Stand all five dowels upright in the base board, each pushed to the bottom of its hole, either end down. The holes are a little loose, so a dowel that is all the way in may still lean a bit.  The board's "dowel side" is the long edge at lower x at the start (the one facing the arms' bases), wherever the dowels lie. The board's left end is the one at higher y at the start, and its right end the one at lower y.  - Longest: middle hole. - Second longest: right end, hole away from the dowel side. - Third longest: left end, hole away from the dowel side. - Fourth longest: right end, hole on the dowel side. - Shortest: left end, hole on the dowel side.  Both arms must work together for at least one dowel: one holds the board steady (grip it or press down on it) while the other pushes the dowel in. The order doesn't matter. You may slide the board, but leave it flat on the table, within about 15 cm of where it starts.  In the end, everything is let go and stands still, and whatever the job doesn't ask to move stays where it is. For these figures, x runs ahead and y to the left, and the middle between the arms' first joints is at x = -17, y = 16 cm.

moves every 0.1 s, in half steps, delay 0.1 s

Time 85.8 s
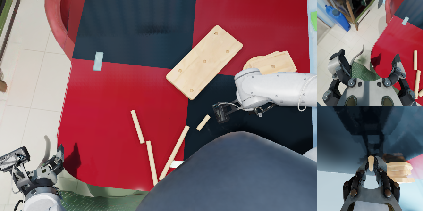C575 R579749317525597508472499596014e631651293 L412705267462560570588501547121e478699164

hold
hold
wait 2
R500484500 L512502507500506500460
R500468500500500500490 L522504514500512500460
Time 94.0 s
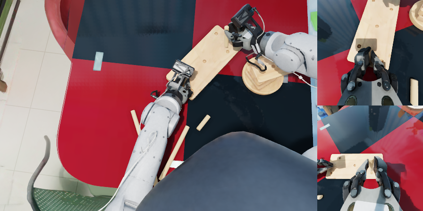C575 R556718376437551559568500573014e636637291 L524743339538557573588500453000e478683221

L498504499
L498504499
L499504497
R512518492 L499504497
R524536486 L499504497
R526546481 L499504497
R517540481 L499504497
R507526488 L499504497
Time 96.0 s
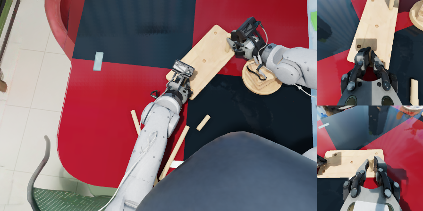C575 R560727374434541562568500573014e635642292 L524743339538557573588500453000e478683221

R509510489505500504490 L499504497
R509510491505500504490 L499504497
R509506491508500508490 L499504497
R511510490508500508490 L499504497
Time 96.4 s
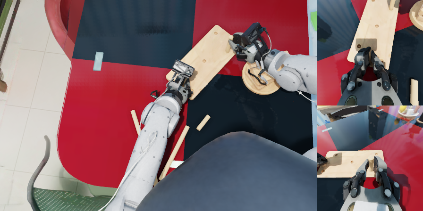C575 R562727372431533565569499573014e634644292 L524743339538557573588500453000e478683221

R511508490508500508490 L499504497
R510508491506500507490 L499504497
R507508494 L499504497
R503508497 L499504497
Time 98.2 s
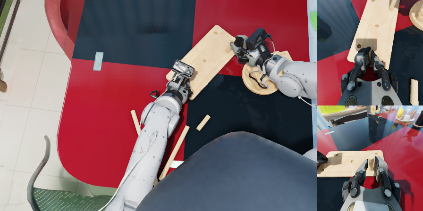C575 R563728370430526566569500573025e634645292 L524743339538557573588500453000e478684220

R526480470492530492500 L476472489
R519478452488532493500 L464458486503494497536
R511478450485532494500 L460446487505494498536
R503480453485528494500 L454448480505494498527e451514463
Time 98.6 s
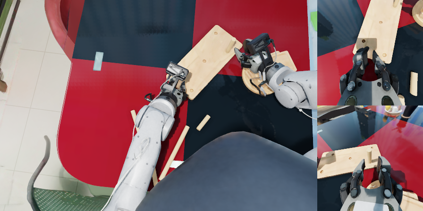C575 R569727366445533577581499559036e636639291 L519741336536559572590501456009e474686216

R497480457487526494500 L448448479505494498508e448512464
R493484471490518498500 L466460487
R488484473491516500500 L466460487503498497500
R492484474490522498500 L455456482503496497500
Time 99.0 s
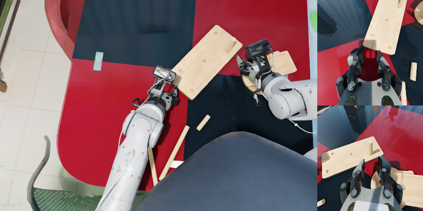C575 R571726356465546582592499540036e637633290 L508734331533559574591501459035e464689208

R483482475491518500500 L453458483505496498500
R477482477491518500500 L455458482505496498500
R479484473489520500500 L451458478503496497500
R473484473490518502500 L448458479505496498500
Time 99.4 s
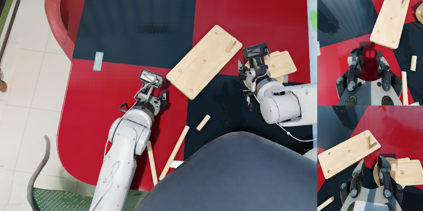C575 R572726350481554582597498524036e637633290 L497729325530559575593500462035e458690201

R474486475490518502500 L447458481505496498500
R472488474488520503500 L446458478503496497500
R469486476488518503500 L446458478504496500500e482502466
R471488476489516510500 L446458478504496500500e484502467
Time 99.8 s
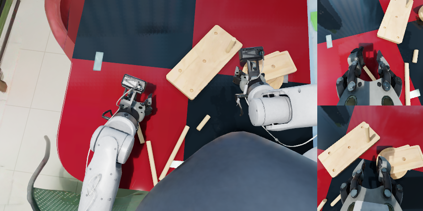C575 R570726344495563577600497509036e636637291 L485724319528559576594500465035e452690194

R476488489495508511500 L470468489505496498500
R484488502 L490478502
R490488507 L508484506
R490488507 L508484508
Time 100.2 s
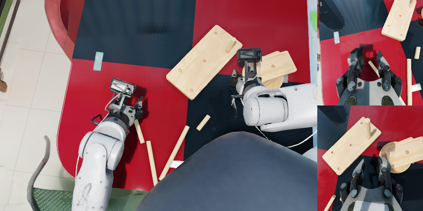C575 R568726341497567574600501504036e635639292 L479721316526559577595500467035e450691190

R490488507 L508484508
R494492504 L508482508
R497496503 L504486506
L502492505
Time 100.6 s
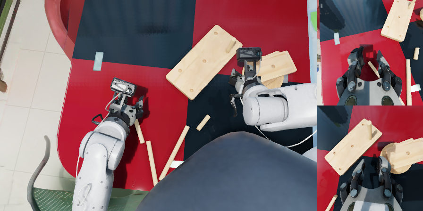C575 R567725341496566575600502504036e635639292 L479720317527558577594500467035e450691190

L501494503
L499496502
hold
hold
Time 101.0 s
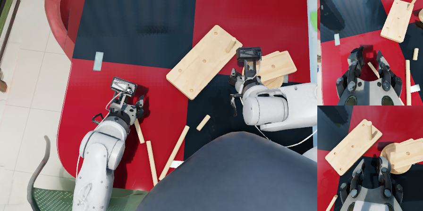C575 R567725341496566575600502504036e635639292 L480719317527557578594500467035e450691190

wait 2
R495506491491506505500 L485500489500498500500
R492514483484512512500 L470500478500494500500
R486514478480512515500 L452504466498492499500
R485516476480512515500 L445504456498492499500
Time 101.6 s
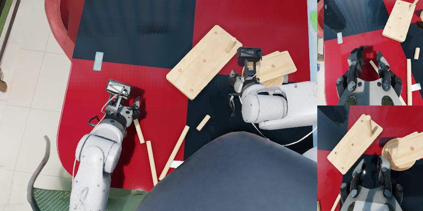C575 R566727339496572570600508498036e635639292 L476719315525557579595500469035e449691187

R489508486489508510500 L459504469499494502500
R489508484488506508500 L464506469499494502500
R486512476484508511500 L453502462500494500500
R486510478485508509500 L447504461498494499500
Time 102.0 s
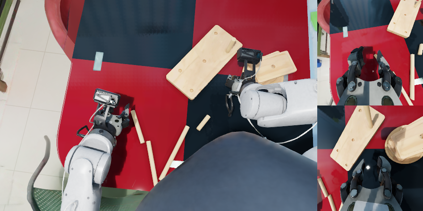C575 R564729336495578563599514491036e635639292 L468719309522557579596501473035e446690181

R486510476486508507500 L447504461500494500500
R483510473483508508500 L446502459500494500500
R483510473483508508500 L447506457497494501500
R480510471483510510500 L446502459500494500500e497494457
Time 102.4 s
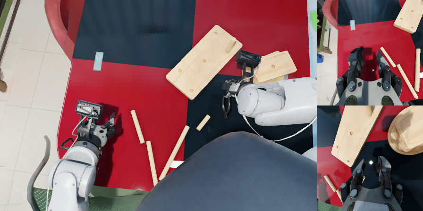C575 R561732330493585553596519482036e635641292 L455719300518557580598500478035e442688171

R480512467481510509500 L445502456500492500500e499492454
R483510473483508508500 L450504460498492499500
R481510470479510508500 L450504460500494500500
R478514462474514508500 L444504458500492500500
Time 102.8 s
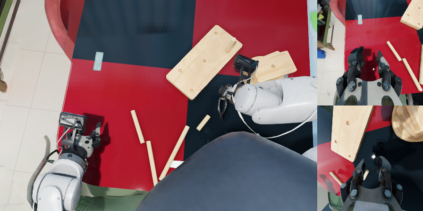C575 R557734323491591541593522472036e634642293 L445719293514557581599500483035e441686163

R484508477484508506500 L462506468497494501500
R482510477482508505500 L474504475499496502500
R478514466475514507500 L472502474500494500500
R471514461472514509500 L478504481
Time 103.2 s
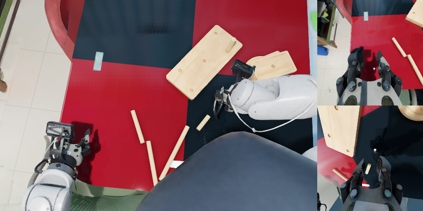C575 R553736316489596527590521461036e633645294 L437719287510557582599501487035e439683157

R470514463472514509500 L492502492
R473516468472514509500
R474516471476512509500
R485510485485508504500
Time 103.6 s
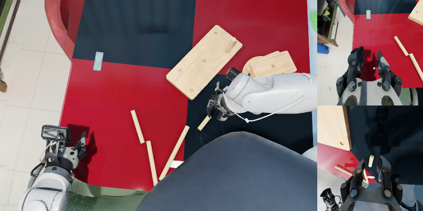C575 R547739308484598508584518449036e631649295 L435719285509557582599501489035e439682155

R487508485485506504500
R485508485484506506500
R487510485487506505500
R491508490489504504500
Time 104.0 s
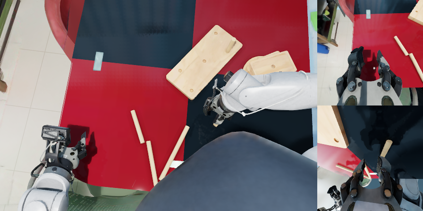C575 R544741305480598498581515443036e630651295 L435719285509557582599501489035e439682155

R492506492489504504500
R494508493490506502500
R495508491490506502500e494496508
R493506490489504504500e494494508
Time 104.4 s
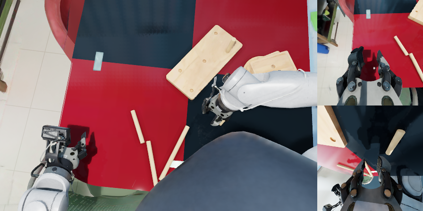C575 R542742303477597492578514439036e629652296 L435719285509557582599501489035e439682155

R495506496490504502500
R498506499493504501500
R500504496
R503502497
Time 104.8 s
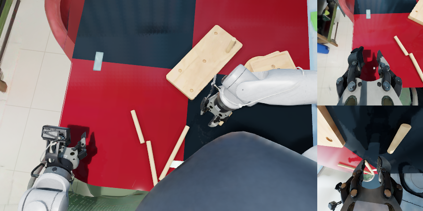C575 R540743303475596488576512437036e628651296 L435719285509557582599501489035e439682155

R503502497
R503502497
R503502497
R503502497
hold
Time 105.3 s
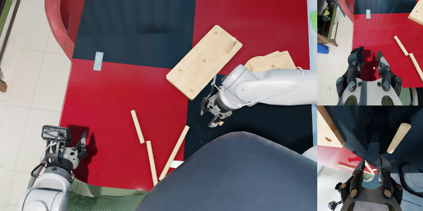C575 R541743302475596487576512436036e628651296 L435719285509557582599501489035e439682155

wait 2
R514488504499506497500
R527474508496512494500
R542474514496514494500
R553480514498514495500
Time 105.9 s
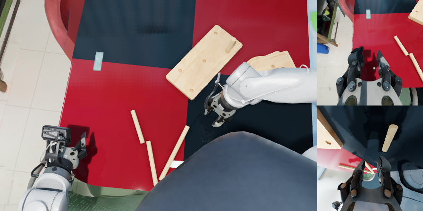C575 R545740302477596486573507432036e630648296 L435719285509557582599501489035e439682155

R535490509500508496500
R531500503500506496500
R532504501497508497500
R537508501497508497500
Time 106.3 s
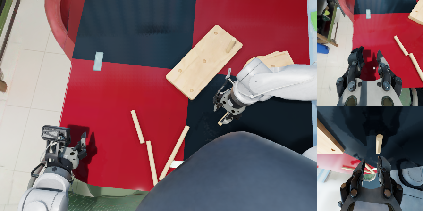C575 R552739304479597486568505427036e633642294 L435719285509557582599501489035e439682155

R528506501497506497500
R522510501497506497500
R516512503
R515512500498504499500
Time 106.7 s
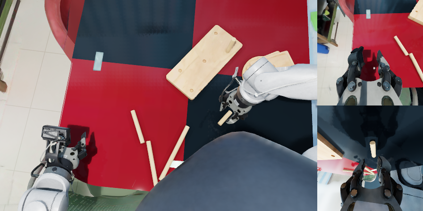C575 R557740304480597485565502424036e635639292 L435719285509557582599501489035e439682155

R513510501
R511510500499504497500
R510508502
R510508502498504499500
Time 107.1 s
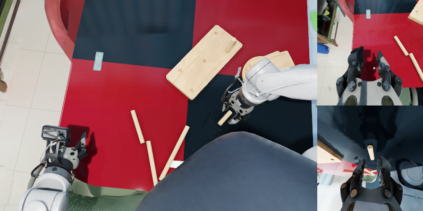C575 R559742305480597484564501423036e635638292 L435719285509557582599501489035e439682155

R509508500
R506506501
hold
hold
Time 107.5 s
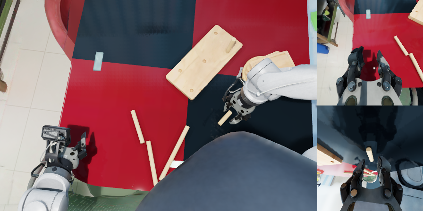C575 R561743305480597484562500422036e635638292 L435719285509557582599501489035e439682155

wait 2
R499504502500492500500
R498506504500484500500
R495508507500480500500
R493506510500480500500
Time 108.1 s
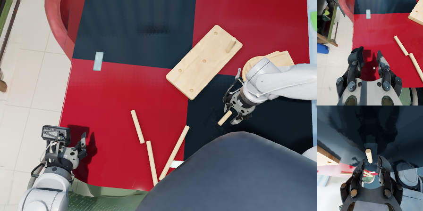C575 R562744305482597482568499427036e635640293 L435719285509557582599501489035e439682155

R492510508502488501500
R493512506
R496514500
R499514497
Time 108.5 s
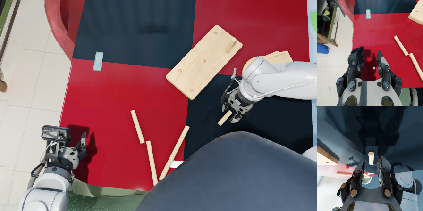C575 R561746306483597482573500432036e633642293 L435719285509557582599501489035e439682155

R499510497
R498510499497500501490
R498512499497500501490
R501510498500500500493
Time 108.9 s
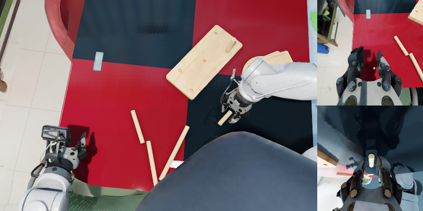C575 R561749306483597481573500432030e633644294 L435719285509557582599501489035e439682155

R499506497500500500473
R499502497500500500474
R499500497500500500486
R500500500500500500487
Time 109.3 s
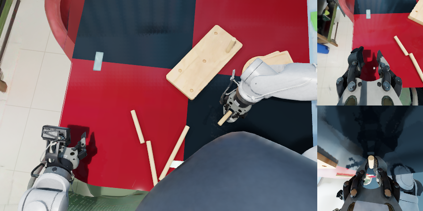C575 R561749306483597481573500432015e633644294 L435719285509557582599501489035e439682155

R500500500500500500487
R501500498
R500500500
R500500500
R500500500
R500484500
R500468500
R488458512510500491490
R476458520522500486490
R459458519523496488490
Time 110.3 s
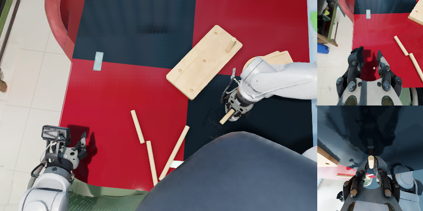C575 R561744307489598486572498431015e633643294 L435719285509557582599501489035e439682155

R457460518523494488490
R453460523525492487490
R451460522525490487490
R448462523526488490490
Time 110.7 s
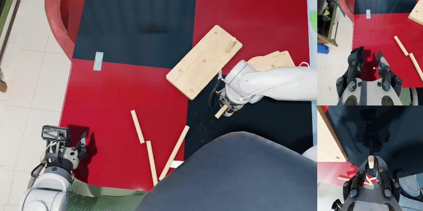C575 R556738311500600501574500433015e629648296 L435719285509557582599501489035e439682155

R448466523526488490490
R451468522525486489490
R450468524525482489490e435478554
R451468527526480490490e429442563
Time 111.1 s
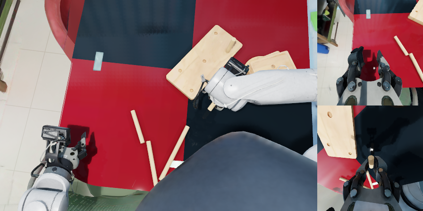C575 R548731316511597522580504441014e618655303 L435719285509557582599501489035e439682155

R454460539533478490490e422424562
R455458543534476493490
R460464537530474491490
R463470530527472492490
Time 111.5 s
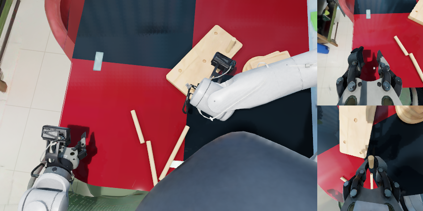C575 R541726322513591540588509452014e606645312 L435719285509557582599501489035e439682155

R462470531528470495490
R466476527526470496490
R468480523523470497490
R471484520522468499490e482474507
